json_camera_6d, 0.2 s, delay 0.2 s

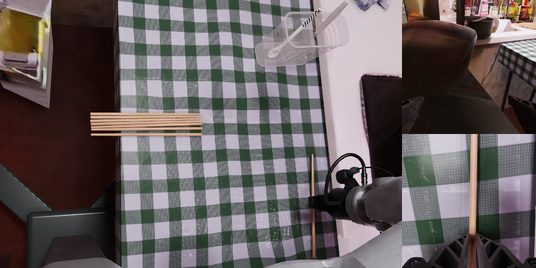R 270 165 954, -31 16 94, 95 9 30, 5. L -582 18 527, 20 -83 53, 91 36 21, 83. Camera 857, 31 -15 -94
{"right": {"position": [0.270, 0.165, 0.954], "rotation": [0.034, -0.984, 0.176, 0.949, 0.087, 0.303], "gripper": 0.005}, "left": {"position": [-0.582, 0.018, 0.527], "rotation": [0.362, -0.437, -0.823, 0.910, 0.355, 0.212], "gripper": 0.083}}

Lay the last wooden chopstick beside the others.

{"right": {"position": [0.275, 0.159, 0.940], "rotation": [0.033, -0.985, 0.172, 0.949, 0.085, 0.303], "gripper": 0.000}, "left": {"position": [-0.582, 0.018, 0.527], "rotation": [0.362, -0.437, -0.823, 0.910, 0.355, 0.212], "gripper": 0.083}}
